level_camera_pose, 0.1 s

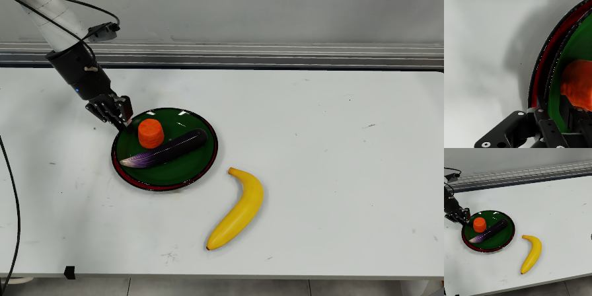R -232 605 544, 39 90 -17, 83 -43 -37, 23. Camera 657, 0 78 62, 100 0 0
R442651386539590483583457463023

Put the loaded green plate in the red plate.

R442648387532594487585465461024
